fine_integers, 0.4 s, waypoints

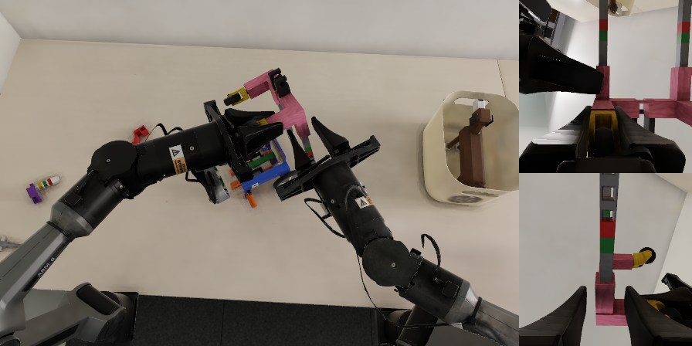R 271 -56 368, 87 48 -9, -49 86 -17, 34. L 269 -3 390, 41 -91 -8, 85 41 -33, 20. Camera -3 0 878, 37 2 -93, 6 -100 0
27107,-5592,36780,-5469,15706,2542,3428,26861,-331,38951,6987,16324,-11113,1987

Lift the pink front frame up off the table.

28039,-5058,36663,-5448,15733,2453,3500,26960,-251,38960,6902,16298,-11091,0
